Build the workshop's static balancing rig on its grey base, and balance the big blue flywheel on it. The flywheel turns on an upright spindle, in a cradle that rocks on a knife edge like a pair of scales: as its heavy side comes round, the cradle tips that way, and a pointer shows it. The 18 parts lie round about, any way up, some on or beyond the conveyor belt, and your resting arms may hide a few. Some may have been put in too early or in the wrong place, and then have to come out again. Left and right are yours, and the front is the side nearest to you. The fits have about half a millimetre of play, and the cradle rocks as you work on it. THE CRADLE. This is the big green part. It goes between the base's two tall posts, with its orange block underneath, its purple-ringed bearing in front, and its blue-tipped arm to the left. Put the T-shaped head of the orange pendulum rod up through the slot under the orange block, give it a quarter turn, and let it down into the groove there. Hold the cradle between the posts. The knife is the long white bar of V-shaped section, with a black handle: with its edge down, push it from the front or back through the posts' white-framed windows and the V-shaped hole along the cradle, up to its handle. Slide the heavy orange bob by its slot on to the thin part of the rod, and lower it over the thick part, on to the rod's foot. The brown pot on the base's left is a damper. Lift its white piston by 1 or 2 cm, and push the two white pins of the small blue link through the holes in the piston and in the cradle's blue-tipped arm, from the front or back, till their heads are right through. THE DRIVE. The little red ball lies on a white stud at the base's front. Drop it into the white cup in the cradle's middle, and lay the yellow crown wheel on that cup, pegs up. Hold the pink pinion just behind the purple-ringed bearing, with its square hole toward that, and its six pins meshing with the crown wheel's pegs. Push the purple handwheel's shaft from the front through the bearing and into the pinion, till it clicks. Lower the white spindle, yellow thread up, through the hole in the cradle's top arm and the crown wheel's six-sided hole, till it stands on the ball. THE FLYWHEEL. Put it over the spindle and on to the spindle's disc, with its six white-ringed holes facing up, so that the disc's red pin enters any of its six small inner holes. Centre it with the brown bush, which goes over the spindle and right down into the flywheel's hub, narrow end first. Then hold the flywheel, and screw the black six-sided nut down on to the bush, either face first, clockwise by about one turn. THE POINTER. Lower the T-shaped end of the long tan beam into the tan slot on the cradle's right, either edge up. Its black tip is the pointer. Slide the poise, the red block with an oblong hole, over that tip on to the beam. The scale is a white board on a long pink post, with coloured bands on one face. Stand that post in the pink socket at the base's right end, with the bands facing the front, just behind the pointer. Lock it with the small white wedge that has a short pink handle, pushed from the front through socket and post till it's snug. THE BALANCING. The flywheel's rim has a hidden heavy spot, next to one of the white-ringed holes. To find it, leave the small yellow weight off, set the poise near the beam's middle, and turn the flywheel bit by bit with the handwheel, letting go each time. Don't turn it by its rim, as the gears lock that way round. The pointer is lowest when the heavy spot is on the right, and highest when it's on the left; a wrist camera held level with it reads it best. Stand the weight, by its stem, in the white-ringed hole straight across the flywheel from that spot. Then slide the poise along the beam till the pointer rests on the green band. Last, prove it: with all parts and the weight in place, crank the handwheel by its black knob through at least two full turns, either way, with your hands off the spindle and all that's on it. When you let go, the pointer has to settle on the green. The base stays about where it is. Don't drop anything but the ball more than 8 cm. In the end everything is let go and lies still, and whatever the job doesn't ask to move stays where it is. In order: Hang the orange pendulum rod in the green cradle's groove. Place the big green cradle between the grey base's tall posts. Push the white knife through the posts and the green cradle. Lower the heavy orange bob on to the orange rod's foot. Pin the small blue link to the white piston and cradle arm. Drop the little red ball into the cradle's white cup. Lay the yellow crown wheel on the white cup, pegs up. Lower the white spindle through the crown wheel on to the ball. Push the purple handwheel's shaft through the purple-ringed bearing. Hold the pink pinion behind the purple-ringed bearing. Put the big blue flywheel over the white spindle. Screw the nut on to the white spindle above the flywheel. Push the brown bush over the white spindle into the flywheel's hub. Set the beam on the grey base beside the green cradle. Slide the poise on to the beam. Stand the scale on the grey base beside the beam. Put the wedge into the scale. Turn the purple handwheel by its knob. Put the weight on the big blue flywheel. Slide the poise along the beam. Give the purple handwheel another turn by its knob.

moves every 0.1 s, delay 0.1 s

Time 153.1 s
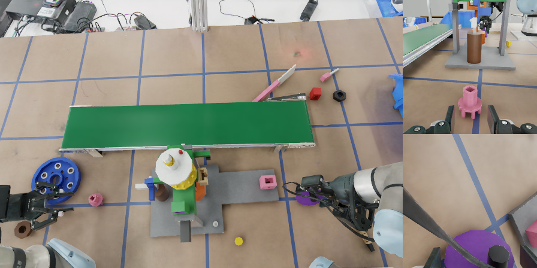C566 R567696283454589503418456537087 L398690279594529516516500401041

hold
R500500500500500500460 L505501501500499500500
R500500500500500500460 L511503501500498500500
R500500500500500500460 L517505503
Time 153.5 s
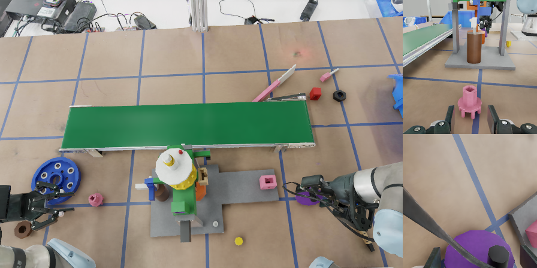C566 R567696283454589503418456537087 L399691279594529516517500401041

L522506504500497500500
R500500500500500500460 L525507504
R500500499500500500460 L526507505
R500500499500500500460 L526507505
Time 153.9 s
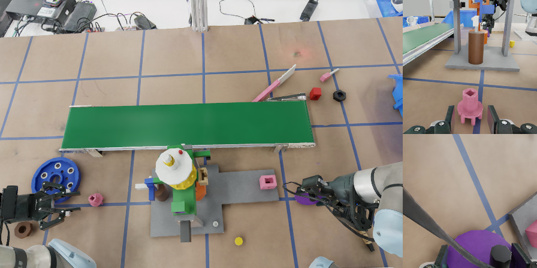C566 R567696283454589503418456537072 L404692280594529518519500402041

R500500499500500500460 L525507505
L523507504
L521507504
L516505503
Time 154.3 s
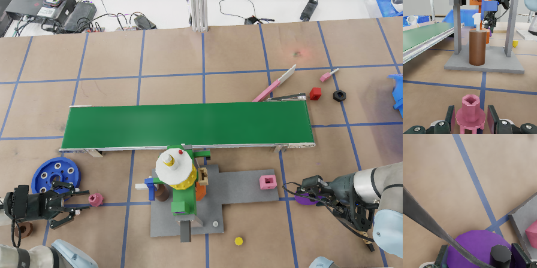C566 R567696283454589503418456537072 L410694281594529518519500402041

L510503502
L506502501500499500460
L503501501500499500460
L502500501500499500460
